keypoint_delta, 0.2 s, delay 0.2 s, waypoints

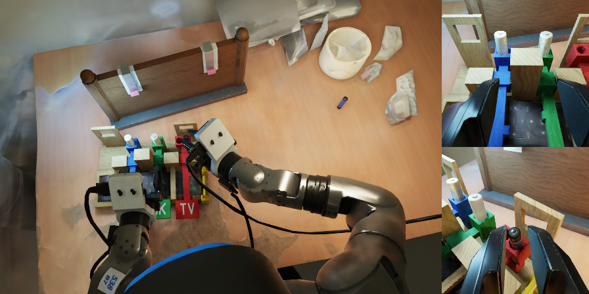R -64 603 240, -73 31 61, 66 7 75, 18. L -149 603 171, -5 40 91, 100 -1 6, 50. Camera 687, 0 94 34, 100 0 0

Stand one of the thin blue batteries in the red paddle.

R500500500504500504499499497 L500500500503501501494500500
